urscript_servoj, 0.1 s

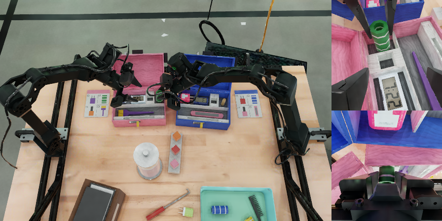R joints -28 123 84 -8 -22 -21, 207 46 79, -2 72 -70, -100 -2 1, 27. L joints 49 94 54 -20 37 51, 200 137 106, -11 -72 -69, -98 20 -4, 60. Camera -304 13 1033, 42 1 -91, 0 -100 -1
servoj([-0.4856, 2.1391, 1.4596, -0.1460, -0.3756, -0.3599]) # right
rq_move(169) # right
servoj([0.8563, 1.6390, 0.9364, -0.3512, 0.6471, 0.8859]) # left
rq_move(63) # left

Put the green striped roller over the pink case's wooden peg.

servoj([-0.4866, 2.1573, 1.4462, -0.1174, -0.3783, -0.3580]) # right
rq_move(212) # right
